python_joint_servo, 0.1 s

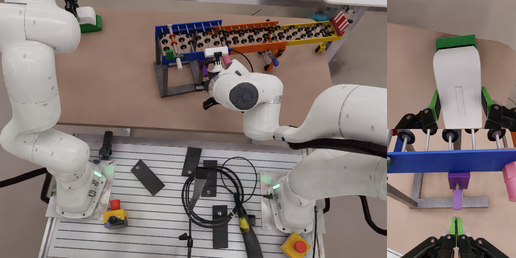R joints 38 -31 15 -161 -46 162 80, 299 -52 150, 60 24 -77, 27 -96 -8, 0. L joints -15 26 30 -96 -15 120 -83, 654 524 77, -1 1 -100, 98 21 -1, 61. Camera -258 -27 1010, 40 1 -92, 6 -100 1
right.servo_j([0.657, -0.539, 0.267, -2.812, -0.798, 2.829, 1.392])
right.gripper.move(0.000)
left.servo_j([-0.257, 0.457, 0.521, -1.679, -0.263, 2.087, -1.448])
left.gripper.move(0.061)

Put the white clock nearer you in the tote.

left.servo_j([-0.254, 0.462, 0.517, -1.692, -0.271, 2.108, -1.440])
left.gripper.move(0.021)
